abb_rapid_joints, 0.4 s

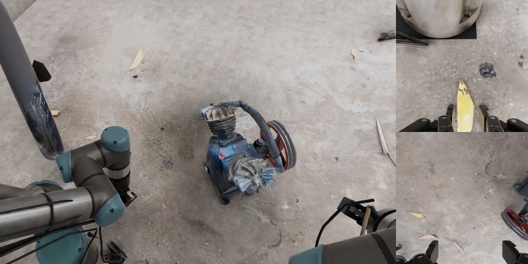R joints 44 -127 110 -95 -70 -40, 373 -316 429, 50 -2 -87, 3 100 -1, 87. L joints 70 -111 152 -117 -95 -18, 199 293 24, -26 1 -96, 2 100 0, 37. Camera 37 -134 1011, 46 31 -83, 55 -83 0
T_ROB_R: MoveAbsJ [43.9,-127.3,110.1,-95.3,-69.9,-40.3], vmax, fine, tool0;
T_ROB_R: g_MoveTo 87.3;
T_ROB_L: MoveAbsJ [69.7,-111.2,152.2,-116.6,-95.1,-18.4], vmax, fine, tool0;
T_ROB_L: g_MoveTo 37.0;

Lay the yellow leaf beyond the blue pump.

T_ROB_L: MoveAbsJ [69.5,-111.1,153.1,-117.6,-95.1,-18.6], vmax, fine, tool0;
T_ROB_L: g_MoveTo 36.8;
